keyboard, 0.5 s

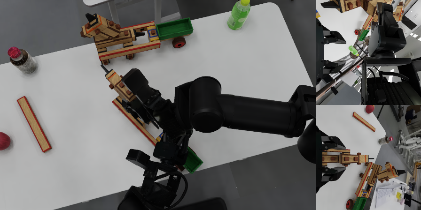R -73 832 267, -48 72 49, 71 0 70, 49. L 65 829 191, 30 4 95, 69 -70 -19, 49. Camera 1045, 0 96 28, 100 0 0

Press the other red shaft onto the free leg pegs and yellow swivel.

R> d4 r7 s4 L> a60 f23 s9 k5 e1 j5
